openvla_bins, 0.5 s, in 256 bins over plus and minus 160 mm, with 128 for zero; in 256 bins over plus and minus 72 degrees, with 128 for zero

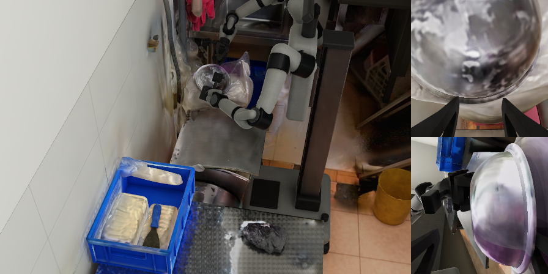R 58 -367 2522, -29 88 -38, -14 35 92, 89. L 30 -207 2472, 3 -15 99, 95 32 3, 44. Base. Camera 1627, 0 -73 -69

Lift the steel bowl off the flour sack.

124 135 110 122 126 129 228 128 130 127 128 128 128 124 128 128 128
